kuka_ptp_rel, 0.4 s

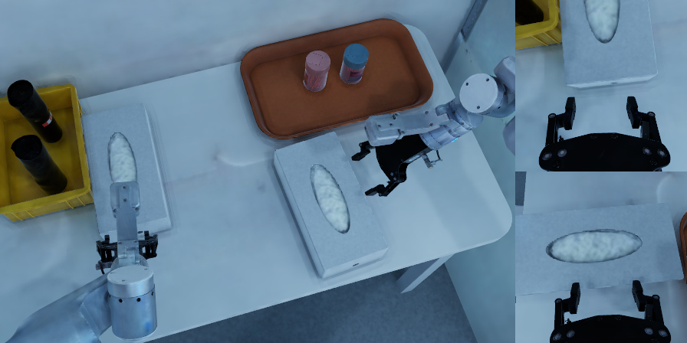R joints 75 59 -86 -73 36 -2 71, 452 -253 103, 0 63 -78, 100 4 3, 64. L joints -69 54 88 -125 -115 22 78, 430 189 98, 62 10 -78, -7 -98 -17, 59. Camera 97 38 1049, 39 -9 -92, -24 -97 0

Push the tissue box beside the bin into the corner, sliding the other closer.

R: PTP_REL {A1 -0.88, A2 0.20, A3 -0.38, A4 1.84, A5 0.35, A6 -2.09, A7 0.59}
R: GRIP(64.5)
L: PTP_REL {A1 -3.41, A2 -2.64, A3 4.72, A4 1.65, A5 -0.84, A6 -5.59, A7 0.64}
L: GRIP(60.5)
